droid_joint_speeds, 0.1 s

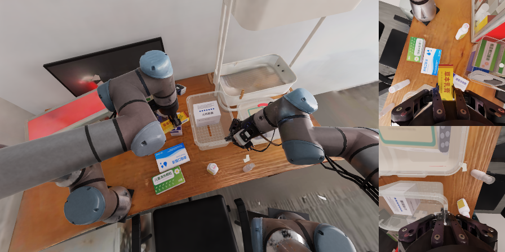R joints 94 -102 132 -117 -62 -105, 322 -100 155, -7 48 -87, -95 -30 -9, 4. L joints 38 -98 116 -107 -90 0, 358 144 200, 0 0 -100, 78 63 0, 34. Camera 73 1 755, 44 11 -89, 14 -99 -6

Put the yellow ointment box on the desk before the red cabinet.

[-0.02, -0.05, -0.05, 0.10, -0.04, 0.02, 0.56, -0.13, -0.80, 0.65, 0.16, -0.01, -0.54, 1.00]
